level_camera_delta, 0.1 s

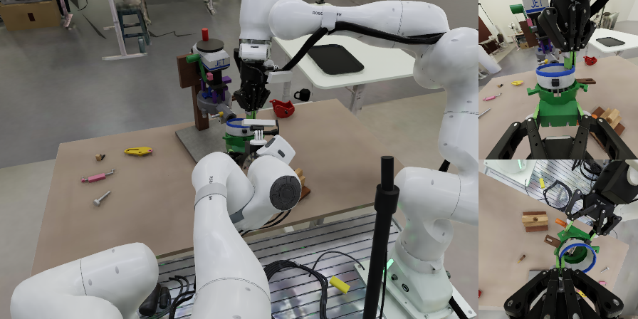R 34 581 835, -4 93 -36, -74 -27 -61, 5. L 12 634 748, -22 45 87, 98 10 19, 73. Camera 834, 0 66 75, 100 0 0

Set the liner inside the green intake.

R500501498500500501495 L500500500500500500460
